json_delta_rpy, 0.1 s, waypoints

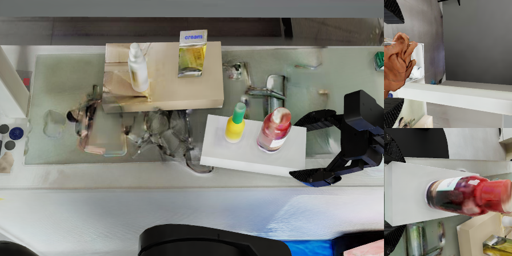R 317 -437 23, 11 70 -71, 99 -16 0, 84. L 260 222 164, 95 -15 -27, -15 -99 1, 105. Camera 5 -214 857, 40 -4 -92, -2 -100 3

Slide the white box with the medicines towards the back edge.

{"right": {"position": {"x": 14.4, "y": -30.3, "z": 0.0}, "rotation": {"roll": -0.4, "pitch": -0.1, "yaw": -2.3}, "grip": 0.76}}
